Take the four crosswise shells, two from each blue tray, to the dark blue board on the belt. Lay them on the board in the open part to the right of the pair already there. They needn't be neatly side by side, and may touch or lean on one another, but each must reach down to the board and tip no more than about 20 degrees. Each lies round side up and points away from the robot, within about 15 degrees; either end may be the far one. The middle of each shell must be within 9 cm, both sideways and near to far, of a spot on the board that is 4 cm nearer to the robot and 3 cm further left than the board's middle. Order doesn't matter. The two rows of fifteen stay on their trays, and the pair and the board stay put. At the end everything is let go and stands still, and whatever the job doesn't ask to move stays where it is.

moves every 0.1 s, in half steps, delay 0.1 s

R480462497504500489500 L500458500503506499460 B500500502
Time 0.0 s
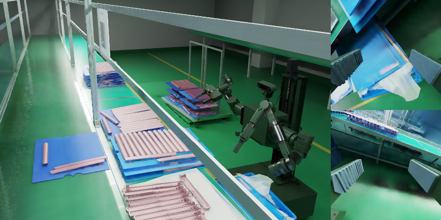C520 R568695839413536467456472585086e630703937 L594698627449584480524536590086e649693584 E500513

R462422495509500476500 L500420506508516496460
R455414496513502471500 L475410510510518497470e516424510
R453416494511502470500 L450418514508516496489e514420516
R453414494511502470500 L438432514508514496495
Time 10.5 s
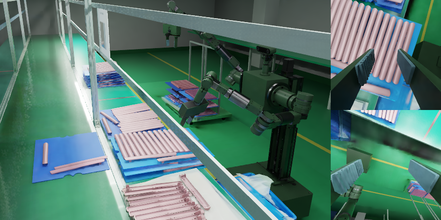C520 R510589836499600500438500578086e572569846 L525663641469587538578501562041e619640599 E500513

B519493490
B519493490
B519493490
B518493490
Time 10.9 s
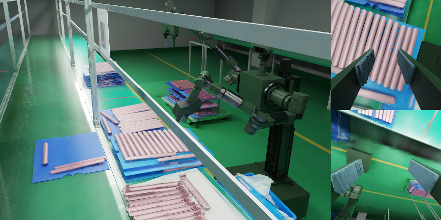C520 R507589839499600500439500579086e569569849 L518663644469587539580501561041e611640600 E500513

B518493490
B518492490
B518492490
B518492490
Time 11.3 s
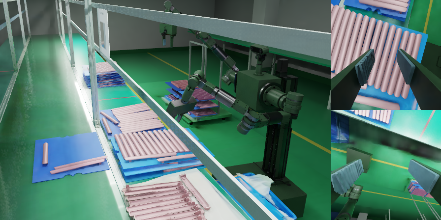C520 R503589843499600500441500581086e566569851 L510663647470587539581501559041e603640602 E500513

B518493490
B518493490
B519493490
B519493490
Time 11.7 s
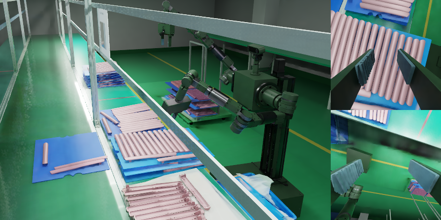C520 R500589847499600500442500582086e562569854 L503663651471587540582501557041e595640604 E500513

B519493490
B518493490
B518493490
B518493490
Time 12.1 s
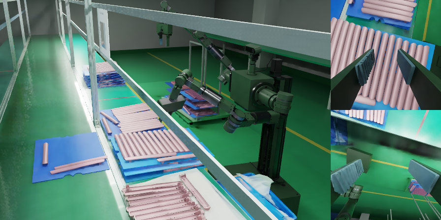C520 R497589850499600500444500583086e559569856 L496663655472587541583501556041e587640606 E500513

B518493490
B518493490
B518493490
B518493490
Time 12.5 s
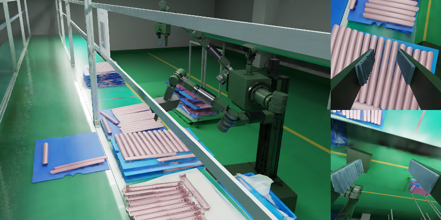C520 R493589854499600500446500584086e556569859 L489663659473587541584501554041e579640608 E500513

B519493490
B519493490
B519493490
B518492490
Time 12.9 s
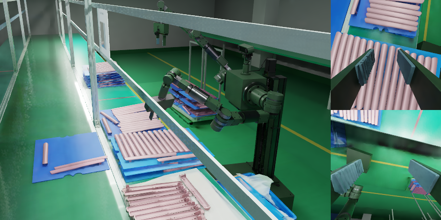C520 R490589858499600500447500585086e553569862 L482663663473587542585501553041e571640610 E500513

B518492490
B518493490
B518493490
B519493490
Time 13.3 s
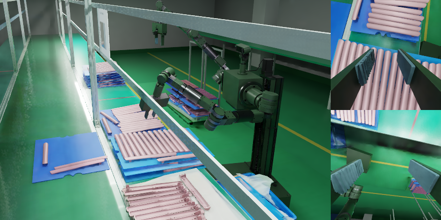C520 R487589862499600500449500586086e550569864 L475663667474587542586501551041e563640613 E500513

B519493489
B519493490
B518493490
B518493490
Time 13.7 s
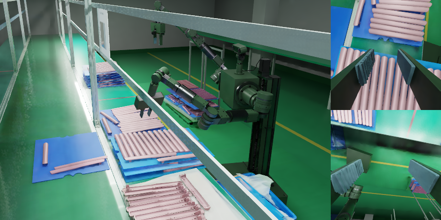C520 R484589866499600500451500587086e547569867 L468663671475587543587501549041e555640615 E500513

B518493490
B518493490
B518493490
B518493490
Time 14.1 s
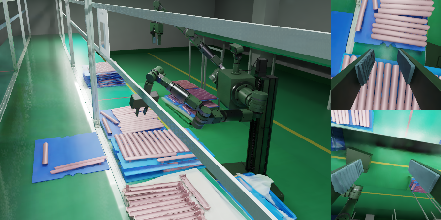C520 R481589870499600500452500588086e544569870 L462663676476587543588501548041e547640618 E500513

B519493490
B519493490
B519493490
B519493490
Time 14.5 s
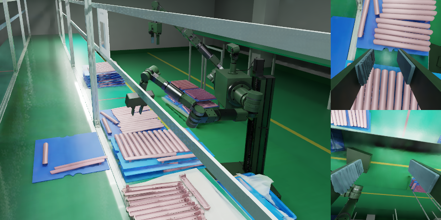C520 R478589874499600500454500589086e541569873 L455663680477587544589501546041e539640621 E500513

B518493490
B518493490
B518493490
B518493490
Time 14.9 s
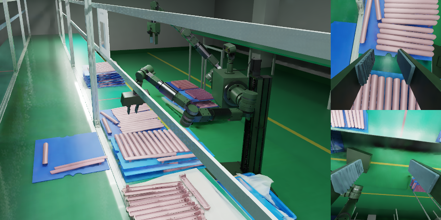C520 R476589879499600500456500590086e538569876 L449663685478587544590501544041e532640624 E500513

B518493490
B518493490
B518493489
B519493489
